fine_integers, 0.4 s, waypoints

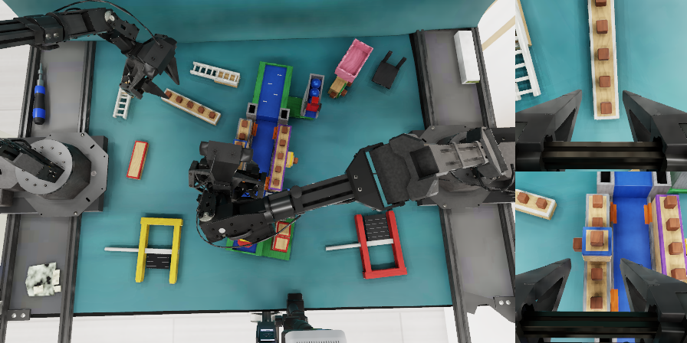R 10 53 107, 73 -15 -67, -19 -98 1, 49. L 204 215 65, -24 -40 -89, -86 51 0, 40. Camera -164 7 800, 21 0 -98, -2 -100 0
960,5282,10698,27867,-2661,12325,4886,20438,21525,6547,13351,-23511,3321,4023

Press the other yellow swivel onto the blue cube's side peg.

-803,5605,12366,27849,-2612,12404,4914,20454,21538,6526,13352,-23513,3323,4219
